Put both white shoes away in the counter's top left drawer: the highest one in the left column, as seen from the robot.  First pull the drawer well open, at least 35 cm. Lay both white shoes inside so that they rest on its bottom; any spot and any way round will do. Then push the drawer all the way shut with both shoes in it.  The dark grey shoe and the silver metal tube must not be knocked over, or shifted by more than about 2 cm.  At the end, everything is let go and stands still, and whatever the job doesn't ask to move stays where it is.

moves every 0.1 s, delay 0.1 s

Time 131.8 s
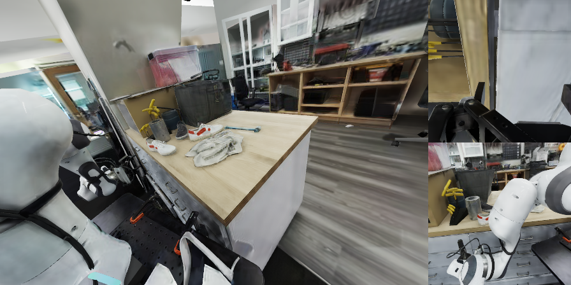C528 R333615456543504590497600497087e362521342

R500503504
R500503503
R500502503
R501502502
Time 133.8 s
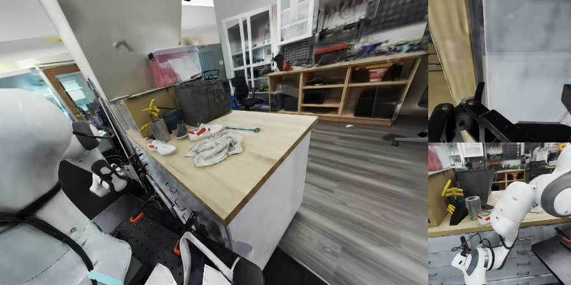C528 R342619464542505591496600497087e366525345

R508500508
R507500507
R507500507
R506500506
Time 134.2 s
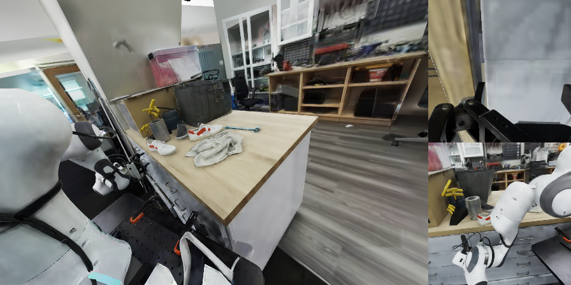C528 R344619466542504591496600497087e368526345

R506500506
R506500506
R506500506
R505497505
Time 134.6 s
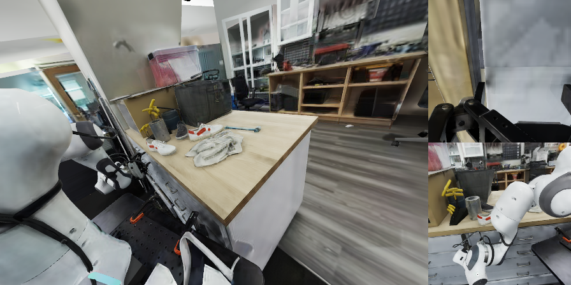C528 R346619468542505591496600497087e368526346

R504493504
R503489503501500499500
R503485503
R504484504
R505483505502500498500
R507487507
R508490508
R509491509502500498500
R510494510
R511496511
R513499512
